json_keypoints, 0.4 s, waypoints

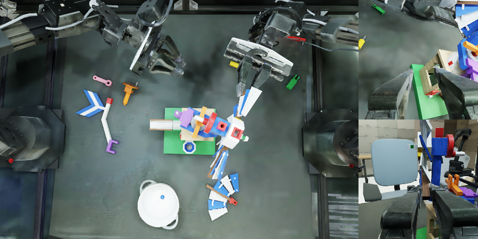R 103 -136 217, -90 37 24, 39 92 3, 9. L 178 6 172, -38 -85 -36, -85 18 49, 28. Camera 2 -4 694, 9 2 -100, 1 -100 -2
{"right": {"points": [211.3, -180.2, 188.0, 97.9, -149.4, 216.3, 109.0, -122.8, 217.2]}, "left": {"points": [224.2, 107.5, 215.5, 157.8, 9.8, 183.8, 198.3, 1.4, 160.4]}}

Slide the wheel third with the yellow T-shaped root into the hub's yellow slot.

{"right": {"points": [208.5, -183.3, 186.1, 97.1, -148.1, 215.4, 104.9, -129.6, 215.9]}, "left": {"points": [224.1, 107.5, 215.4, 157.4, 9.9, 183.7, 198.5, 1.4, 160.0]}}
